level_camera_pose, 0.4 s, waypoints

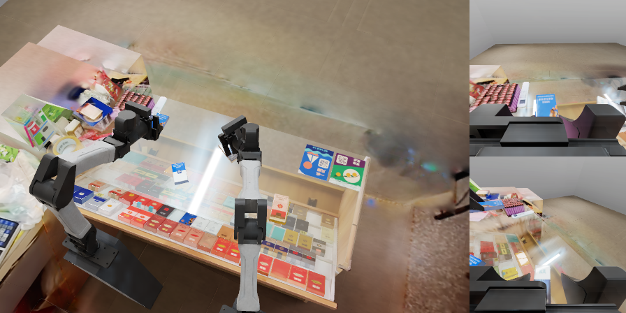R -21 1145 761, -49 44 76, 82 -7 57, 66. L -315 1090 794, 39 40 83, 91 -1 -42, 49. Camera 1223, 0 86 52, 100 0 0
R495786440451544576582493557066 L421773448539540583591499458049

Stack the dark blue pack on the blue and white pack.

R494794440451546574582496557066 L421773448539540583591499458043
